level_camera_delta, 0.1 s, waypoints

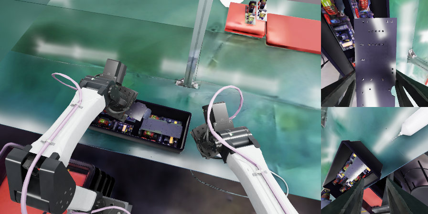R 136 650 210, -15 94 31, 44 34 -83, 38. L -120 642 338, 20 94 27, 44 -33 84, 62. Camera 814, 0 89 47, 100 0 0

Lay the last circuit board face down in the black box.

R524504472481489455501 L430510505483472555459
